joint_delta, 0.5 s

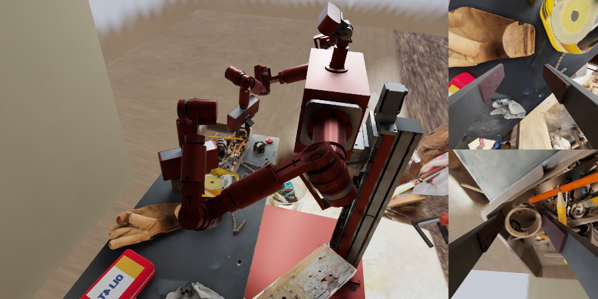R joints 158 -90 -140 -87 49 136 -92, 325 -201 35, 7 -23 -97, 45 88 -18, 59. L joints -144 -73 134 -117 -68 132 -23, 366 319 157, -1 0 -100, -82 -57 1, 59. Camera 86 934 865, 21 -75 -63, -96 -27 -1

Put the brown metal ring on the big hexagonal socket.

R481499516498464505473480 L500500500500500500500501
